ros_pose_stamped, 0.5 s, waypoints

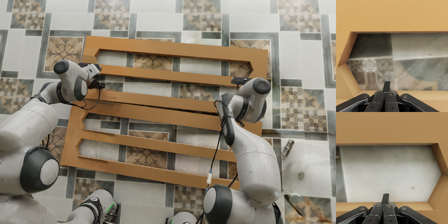R 721 -379 24, 2 -2 -100, 9 -100 2, 0. L 641 430 21, 1 0 -100, 9 -100 0, 0. Camera 477 -104 1003, 11 9 -99, 22 -97 -6
right_pose: {position: {x: 0.7213, y: -0.3791, z: 0.0244}, orientation: {x: 0.999, y: 0.045, z: 0.010, w: 0.010}}
right_gripper: {position: 0.0001}
left_pose: {position: {x: 0.6414, y: 0.4301, z: 0.0209}, orientation: {x: 0.999, y: 0.045, z: 0.007, w: 0.000}}
left_gripper: {position: 0.0000}

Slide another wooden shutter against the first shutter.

right_pose: {position: {x: 0.6715, y: -0.3752, z: 0.0212}, orientation: {x: 0.999, y: 0.033, z: -0.017, w: -0.001}}
right_gripper: {position: 0.0004}
left_pose: {position: {x: 0.6032, y: 0.4327, z: 0.0238}, orientation: {x: 1.000, y: 0.031, z: 0.001, w: 0.000}}
left_gripper: {position: 0.0003}
